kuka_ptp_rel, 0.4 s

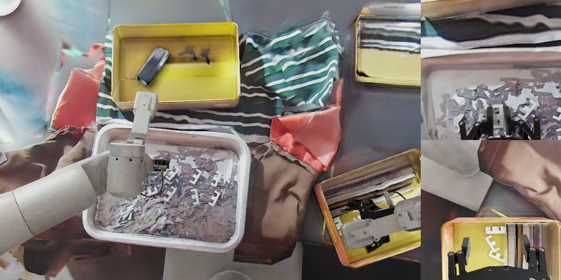R joints 87 86 -111 -126 15 8 65, 214 -215 101, -17 37 -91, 91 41 0, 69. L joints -60 68 88 -123 -135 27 66, 321 235 51, 20 1 -98, 1 -100 -1, 13. Camera 186 86 1000, 21 2 -98, 8 -100 0

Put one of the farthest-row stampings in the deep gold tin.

R: GRIP(70.0)
L: PTP_REL {A1 -2.00, A2 -2.13, A3 -1.10, A4 2.91, A5 -1.56, A6 2.97, A7 0.35}
L: GRIP(12.2)
